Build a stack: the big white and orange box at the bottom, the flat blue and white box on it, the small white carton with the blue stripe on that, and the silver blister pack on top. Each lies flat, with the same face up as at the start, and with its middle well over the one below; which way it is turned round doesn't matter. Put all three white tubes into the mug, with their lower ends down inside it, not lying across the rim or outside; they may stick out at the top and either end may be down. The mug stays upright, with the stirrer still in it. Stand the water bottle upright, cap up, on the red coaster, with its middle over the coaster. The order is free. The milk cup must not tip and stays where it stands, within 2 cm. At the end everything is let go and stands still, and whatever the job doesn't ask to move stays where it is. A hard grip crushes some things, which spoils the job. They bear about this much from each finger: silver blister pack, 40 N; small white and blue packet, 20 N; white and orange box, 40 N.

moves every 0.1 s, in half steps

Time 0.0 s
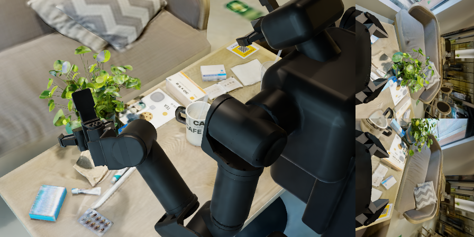C545 R553726578429555543551498586107e626726491 L436729469462556574589500545107e519728394

R498508502498504498500 L495510495498504500500
R495516505496508497500 L489518490494506499500
R487530508491514495500 L475540476488510498500
R484542514487518492500 L467552471484518496500
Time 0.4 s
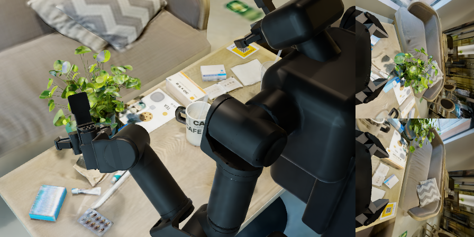C545 R553731580434560546558500582107e623727491 L434734467468560573592502539107e516727390

R485524506492510497500 L475538475488510496500e461484457
R487524506492512497500 L473536476488508498500e461482459
R486538514489518492500e466498512 L469550472484516498500
R478542511487518494500e460496515 L466558469482518496500
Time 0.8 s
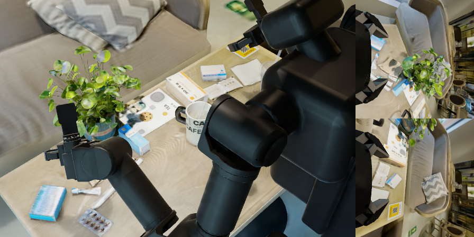C545 R550737582441565549565503576107e617726493 L428741463475566571595504531107e508724383

R482540514487518494500 L466558469482518496500
R480542512485520494500 L466556469482518498500
R480540513487520492500 L466556469482518498500
R478540511487520492500 L465556471482518496500
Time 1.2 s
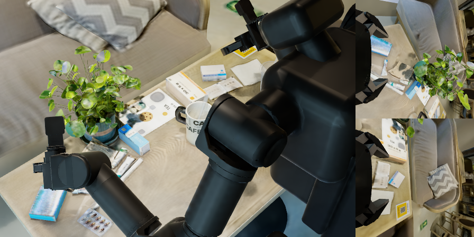C545 R548745584452572550576505565107e606725494 L421752457485575565598505517107e500719378

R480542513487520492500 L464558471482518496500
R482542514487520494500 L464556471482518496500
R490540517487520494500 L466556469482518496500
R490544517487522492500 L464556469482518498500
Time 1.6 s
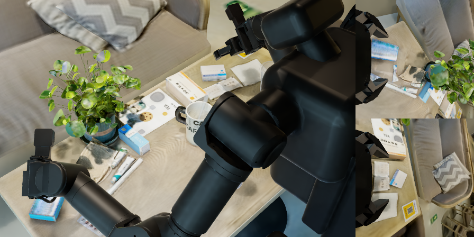C545 R543756587466580549586506551107e599723498 L413765450496583555600504501107e489712379

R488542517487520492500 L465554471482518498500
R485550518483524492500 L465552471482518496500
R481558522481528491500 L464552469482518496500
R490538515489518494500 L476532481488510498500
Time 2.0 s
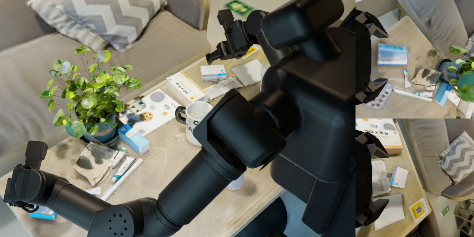C545 R541766591479587545594505535107e594719504 L407776444504589545599501489107e481706385

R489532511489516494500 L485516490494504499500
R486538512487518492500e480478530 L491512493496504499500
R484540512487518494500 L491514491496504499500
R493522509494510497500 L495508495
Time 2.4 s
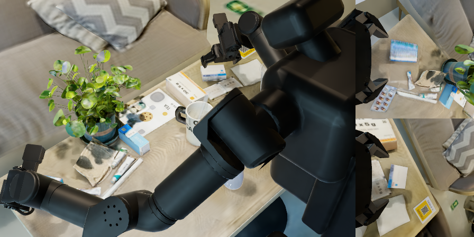C545 R538773593488591540597503523107e590715509 L405778443506590542599500486107e478704388

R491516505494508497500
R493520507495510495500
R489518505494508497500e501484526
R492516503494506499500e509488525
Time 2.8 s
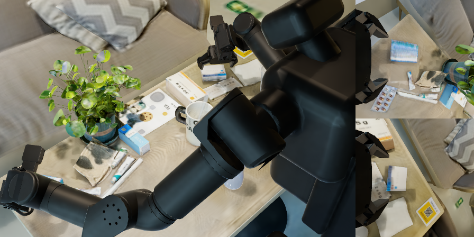C545 R536777594491593537599502517107e589712512 L405778443506590542599500485107e478704389

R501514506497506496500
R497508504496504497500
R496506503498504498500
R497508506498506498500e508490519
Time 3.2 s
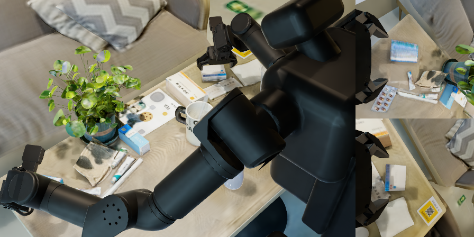C545 R536778595494593535599501513107e588710515 L405779443506591542599500485107e478704389

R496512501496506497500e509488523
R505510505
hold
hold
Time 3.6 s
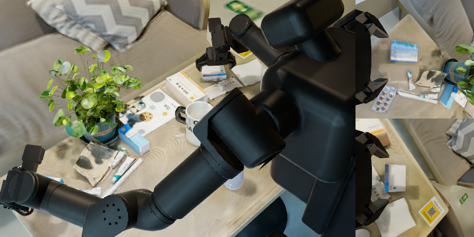C545 R536780595496594534599500511107e589709517 L405779443506591542599500485107e478704389

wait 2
R500502502 L497500506498500502500
R498504502 L495500509496502503500
R500504502 L494500511494502503500
R499504504 L494500511494502503500
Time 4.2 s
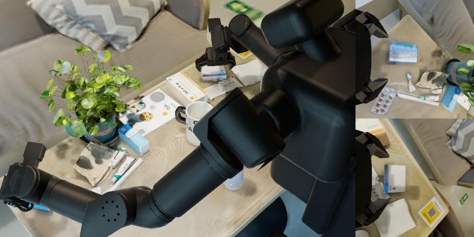C545 R536781595496594534599500511107e589709518 L404779444505592539599502484107e477703390

R501506504e514494516 L494500511495502505500
R499506504e516494516 L493500509495502505500
R508506503 L497500508
R500506500 L497500510497500504494
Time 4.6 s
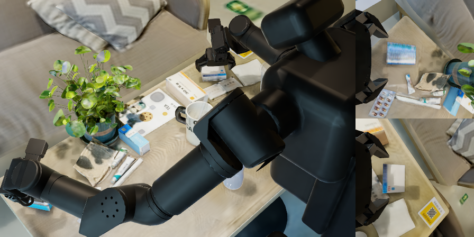C545 R535782596496594534599500511107e591708520 L403779446502593536598505483106e477703393

R500506502 L495502507496500503494
R501508504 L494500513496502503494
R501508506 L492498511495502505500
R501508504e508492513 L493500509493502505500
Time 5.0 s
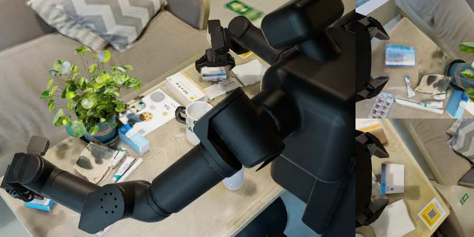C545 R535783596496594534599501511107e591707521 L402779448499595532598507481100e476703395

R499506504500502500500e510492515 L494500511493502505500
R505508505 L494500513496502503500
R501508504 L494500511496502503500
R500506502 L495500507
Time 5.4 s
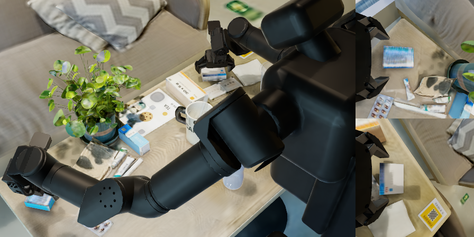C545 R535784597496594534599500510107e592705523 L400779450497596529597509480100e476702397

R501504504 L497504506
R501506504 L497508504498500502500
R501506504 L499510508
R499506504 L501510508
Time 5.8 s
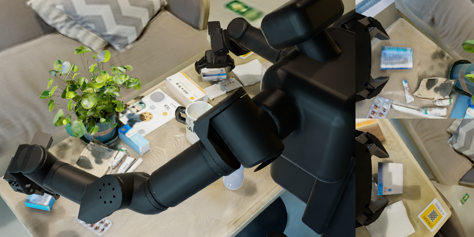C545 R535786597496594534599500510107e591704524 L400781451496596528597510479100e476702400

R499508504 L499510506
R499508504e502490512 L497510506
R500506502e505490511 L499508506498500502500
R507504505 L499508504
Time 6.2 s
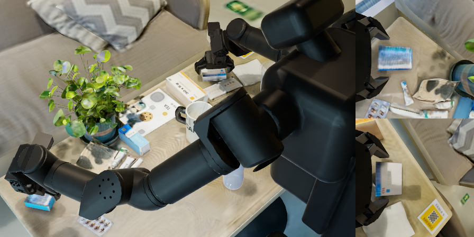C545 R535787598496594534599500510107e591703525 L400783452496596527597510479100e475701402

R502506502 L501508506
R499506504 L499510504
R499506504 L499510504
R498506502 L499510504
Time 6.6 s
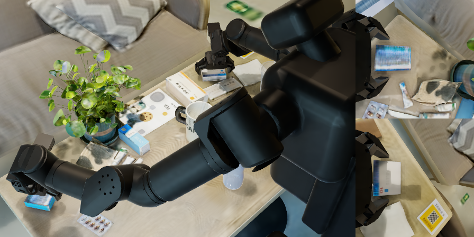C545 R535788599496594534599500510107e590701526 L400785453495596527597511479100e475701405

R498506502 L499510506
R498506502 L499510504
R498504502 L499510504
R498504500 L499510504
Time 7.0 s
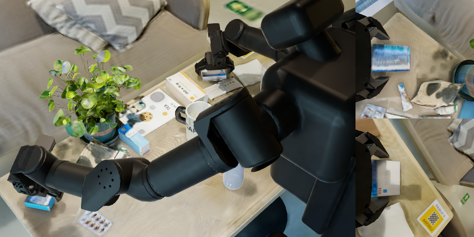C545 R535789599497594534599500510107e589700527 L400787454495596527597511479100e474699408

R498504500 L501510506
R498504500 L499510504
R498504502 L499510504
R498504502500500500494 L500504502500500500494
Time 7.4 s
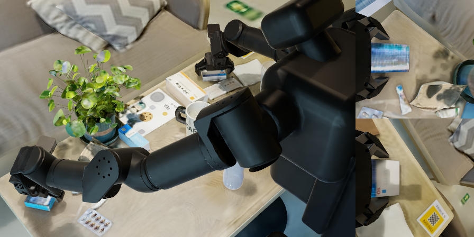C545 R535790600496594534599500510106e588699527 L400789455495596527597511479100e474697413

R498500500500500500494 L500500502500500500494
R498500498500500500488 L500500500500500500488e496488512
R498502498500500500488 L500500498500500498488e494488511
R500502498500500500488 L503500504504498497488e495488509
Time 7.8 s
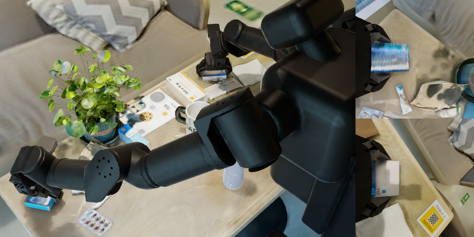C545 R535790600497594534599500510093e587699527 L400789455496596527597510478086e473696415

R500500498500500500492 L498498502502498498488
R500500498500500500494 L499500496500500500488
R500502500500500500494 L500500500500500500488e500500498
R500500500500500500495e501494506 L502500500500500500490
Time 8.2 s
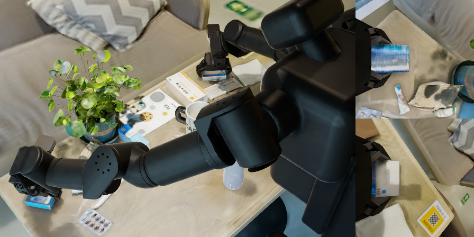C545 R535790599496594534600501510092e588699527 L400789456496596528597510480079e473695415

R500500500500500500505 L499502494498502502494
R506500503 L502502498500500500494
L502500502500500498494e499494506
L502500502500500498504e497494508
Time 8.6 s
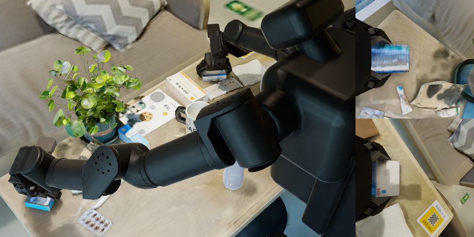C545 R535790600497594535599500510092e588699527 L400789455496596527597511478079e473695414

hold
L497502494
hold
Le503504496
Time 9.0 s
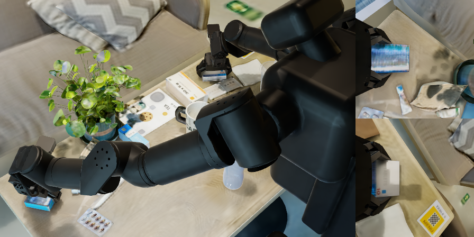C545 R535790599496594534599500510092e588699527 L400789455496596527597510479079e473694415

Le503506494
Le503506494
Le503508494
Le503508492
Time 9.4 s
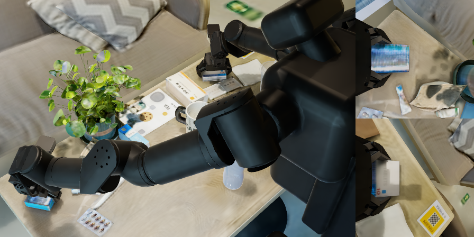C545 R535790599496594534599500510092e588699528 L400789455496596527597510479079e473694416

Le503508492
R498494500 L500492500
R498486500 L500486500
R491474491500494500500 L509472493502502502500e518550408
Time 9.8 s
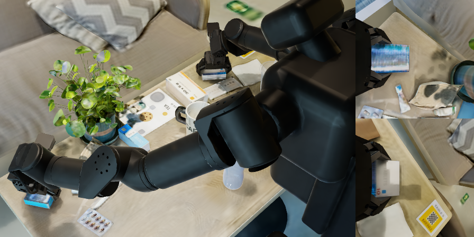C545 R535788599497594534599500511092e590700527 L400787456496596527597510479079e473697410

R484464482500488500500 L524466487502506500500
R472456470500482502500 L543468479500514500500
R467454463500480502500 L556468477500518500500
R474464470500484500500 L549478478498514500500
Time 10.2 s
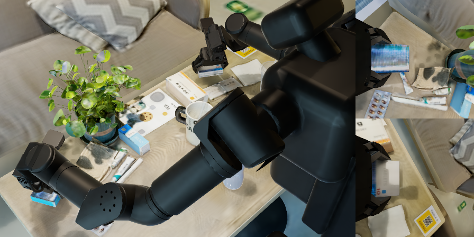C545 R529779594493594534597500523092e594704526 L408780452498596528595510470079e478704391

R474470468500482500500 L551486481498514500500
R469468460500480502500 L563486482500518500500
R464466455500478502500 L572488477500520500500
R478480471500484500500e506500503 L548494484500512500500
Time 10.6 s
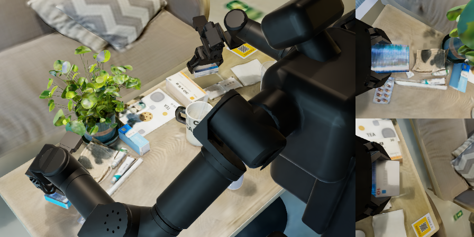C545 R523772586487594532593500536092e595705524 L420777450501596528591511459079e481705378

R476480469500484500500e506498503 L550496490498512500500
R475474460500480498500 L562492492500516500500
R464468451500478500500 L574492492500520500500
R474480466500484500500 L548496490498514500500
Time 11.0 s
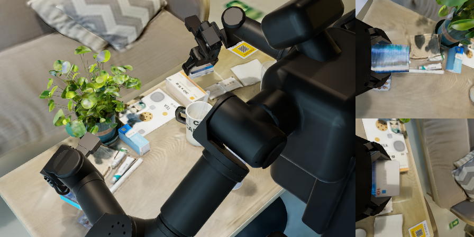C545 R518767579484594530588500547092e595705524 L432776449505596528586510450079e485704371

R475484462500484502500 L549496498500514500500
R472478452500480502500 L562496502500516500500
R465474443500476500500 L576498504500520500500
R477484463500484500500 L548498500500514500500
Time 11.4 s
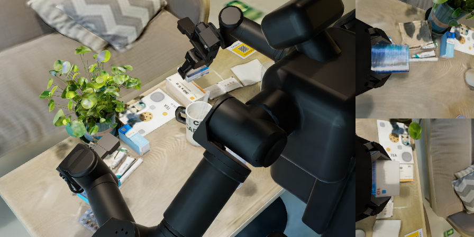C545 R513763570480594528581500559092e594706523 L444776449508596527579510440079e487704366

R477484463500486500500e501494506 L548500502500514500500
R474482452500480500500e501494508 L561500508498516502500
R471478446502476500500 L575502514498520500500
R481484463500484500500 L552502507500514498500
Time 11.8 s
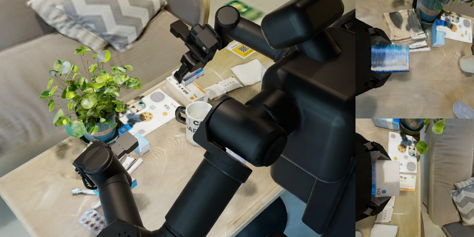C545 R509760562477594525573500568092e593705524 L454776451510596526573511433079e488704364

R477488461500484500500 L549504509500514500500
R474486450500480500500e497490508 L560506516500518502500
R468482437500476502500e496488512 L573508524500522500500
R484488466502486500500 L552506515498514498500
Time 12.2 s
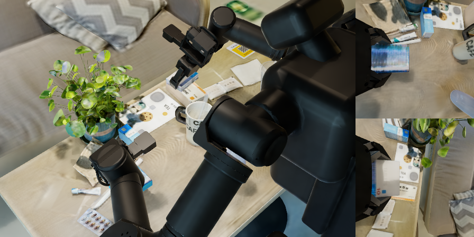C545 R504757552473594521564501577092e592704525 L465777454512596525565511425079e490705363

R483490461502486500500 L548506518498514498500
R479490447500480500500 L555506527500518500500
R471488434500476500500e489484511 L570510536500520500500
R481490459500484500500e496480518 L547506524500514500500
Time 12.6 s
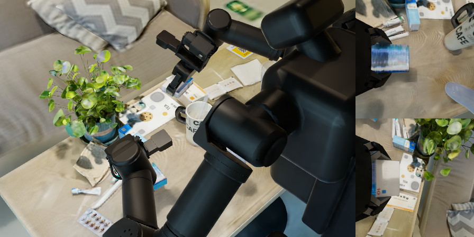C545 R500755542471594517554501584092e590703525 L476779459515596522556510418079e491708366

R485494462502482498500 L545508526500514498500
R481496447502480500500 L550512535500518500500
R475494430500476502500 L561518542500520498500
R486496456500484500500e494484511 L537510525500512500500
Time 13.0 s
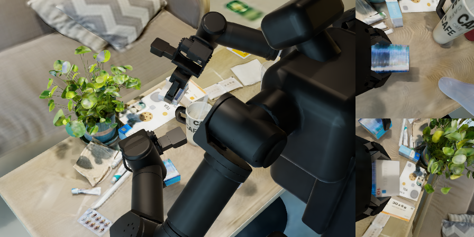C545 R496754531469594513541501591092e588701525 L487781467519596521545511411079e492712373

R488500456500484500500e494480515 L526512520500510500500
R487502450502480500500 L529518524500512500500
R484504439500478500500 L533522527498512500500
R489502458500486500500 L520514517498506500500
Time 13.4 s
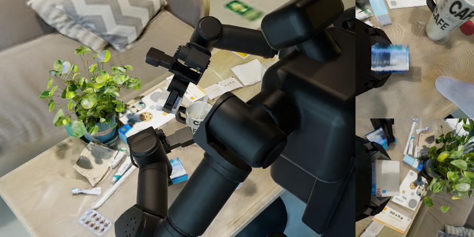C545 R494754522467594510530500595092e586699526 L492784471520596520539511408079e493714377

R492502469500488500500e493486507 L509512509
R494504469500488500500e494482511 L505512505500502500500
R495502473502488500500 L505512505
R495502475502492500500 L503510504500502500500
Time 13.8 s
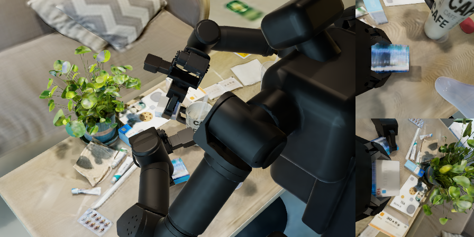C545 R493755515467594507522500598092e585697527 L494787473521596519537510408079e494715379

R495502479500494500500 L503508504
R496502483500494500500e495488507 L502506502
R498504488e497486510 L500504500
R499502492502494500500 L500504500
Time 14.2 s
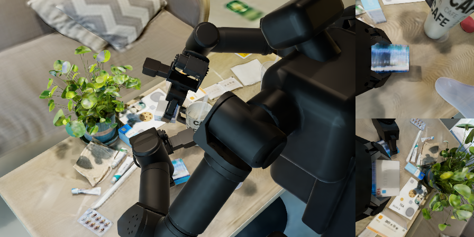C545 R492756512466594506519500598092e584696527 L494788473521596519537510408079e494716380

R498502486500494500500 L500506500
R498502488 L500506500
R498502488500496500500 L498504500
R499502492 L500502500500502500519
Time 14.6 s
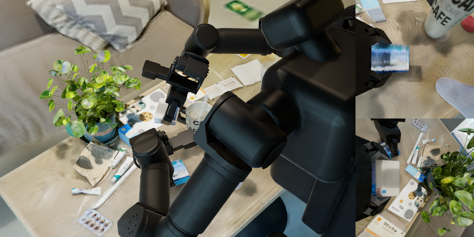C545 R492756510466594506516500599092e583695527 L494789473521596519537510408080e494716380

Re499492506 L500502500500502500519
Re499492506 L500500500500500500515
L500500500500500500505
hold
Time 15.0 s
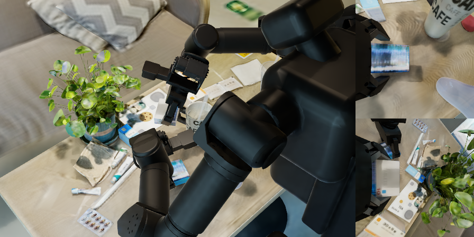C545 R492756510466594506516500599092e583695528 L494789473521596519536510407097e494716380

hold
hold
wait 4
L498492498
L498486498
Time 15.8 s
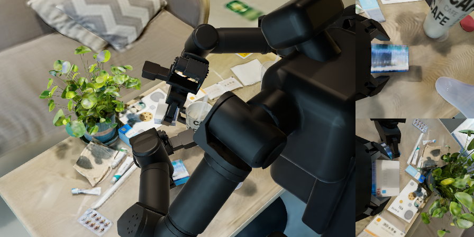C545 R492756510466594506516500599092e583695528 L494788473521596519536511407097e494715380

L495472495
L493462493
L480460485499506504500
L471464478497512506500
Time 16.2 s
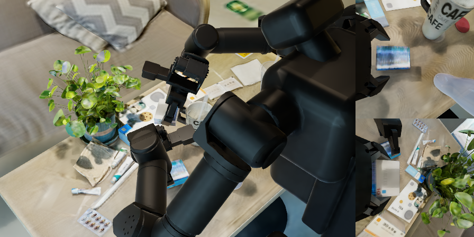C545 R492756510466594505516500599092e583694528 L493781471521596518533510406097e491713377

R499506490500496500500e499492506 L452476467497520508494
R501514478500492500500e496492503 L441486460499526508494
R502510486502492500500 L454496470499514508493
R502518472500488500500 L455500472497514508489
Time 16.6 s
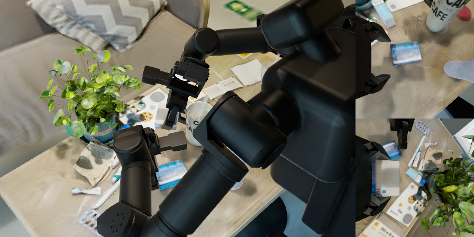C545 R492758506466594504511500599092e582694528 L484779465519597514518511402090e485707374

R500528454500480500500 L450504463497526508491
R500528452500482498500 L446504465497520508494
R501530450500482498500 L454504468497516508491
R501534444500478500500 L456504466497520508492
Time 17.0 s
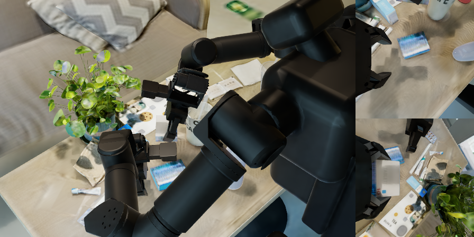C545 R491764497465594499497500600092e580695526 L476779458516598510501510400079e481702373

R505540434500474500500 L449506461497522508495
R504526454500484500500 L465504475499512506500
R502526454500484498500 L465504475497512506492
R499534445502478500500 L460504468497520506494
